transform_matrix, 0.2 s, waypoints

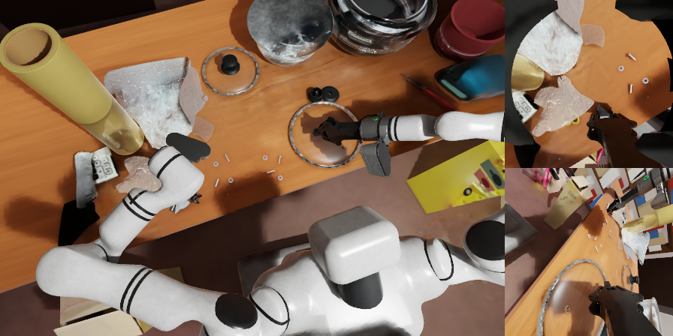R 373 -99 61, 43 61 -66, 55 40 73, 0. L 297 303 16, 10 15 -98, -53 -83 -18, 30. Camera 94 164 801, 29 -8 -95, -26 -97 0
right matrix: -0.715 0.548 0.435 0.373 0.681 0.403 0.611 -0.099 0.160 0.733 -0.661 0.061; gripper: 0.000
left matrix: 0.842 -0.531 0.099 0.297 -0.540 -0.828 0.152 0.303 0.002 -0.181 -0.983 0.016; gripper: 0.030

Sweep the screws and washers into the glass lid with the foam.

right matrix: -0.701 0.628 0.337 0.457 0.713 0.611 0.344 -0.063 0.010 0.482 -0.876 0.066
left gripper: 0.020
